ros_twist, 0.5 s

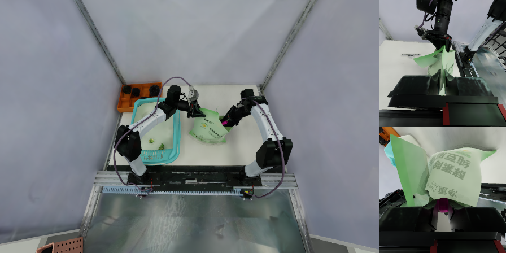R 275 -165 223, 13 58 -80, -56 -63 -54, 20. L 302 -58 279, -14 -98 -14, -98 12 16, 10. Camera -162 -7 970, 49 3 -87, 2 -100 -3

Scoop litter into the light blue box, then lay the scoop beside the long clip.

right_twist: {linear: {x: 0.000, y: 0.000, z: -0.001}, angular: {x: 0.01, y: -0.02, z: 0.03}}
right_gripper: {position: 0.000}
left_twist: {linear: {x: -0.001, y: 0.000, z: -0.001}, angular: {x: 0.00, y: 0.00, z: 0.00}}
left_gripper: {position: 0.000}
